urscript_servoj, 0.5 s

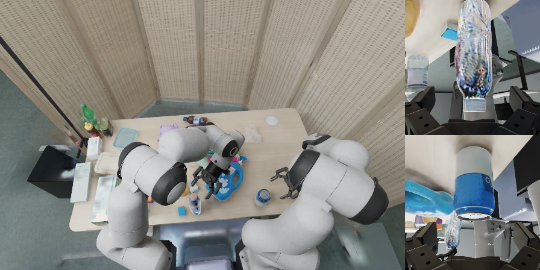R joints -26 8 -16 -140 26 94 -31, 264 -349 142, -27 79 -54, -95 -32 1, 85. L joints -24 22 -19 -117 4 79 -44, 254 23 162, -63 58 -52, -71 -70 8, 85. Camera -85 -1 1151, 55 0 -83, -2 -100 -2
servoj([-0.4596, 0.1461, -0.2718, -2.4463, 0.4522, 1.6337, -0.5444]) # right
rq_move(0) # right
servoj([-0.4166, 0.3853, -0.3360, -2.0362, 0.0775, 1.3806, -0.7723]) # left
rq_move(1) # left

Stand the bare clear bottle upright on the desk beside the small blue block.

servoj([-0.4224, 0.4047, -0.3428, -1.9777, 0.0612, 1.3377, -0.7627]) # left
